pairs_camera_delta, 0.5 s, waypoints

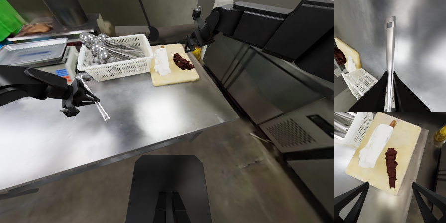R 140 -343 503, -32 1 95, 82 -50 28, 99. L -324 -50 423, 41 21 89, -77 60 22, 13. Base. Camera 437, 1 -50 -86

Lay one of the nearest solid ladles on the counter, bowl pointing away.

R: position x=+0 y=+0 z=+0 rotation rx=+0.0 ry=+0.0 rz=+0.0 grip=+1 | L: position x=-36 y=+10 z=+38 rotation rx=-5.8 ry=+4.3 rz=+11.3 grip=-13 | base forward=+0 left=+0 turn_left=+0.0
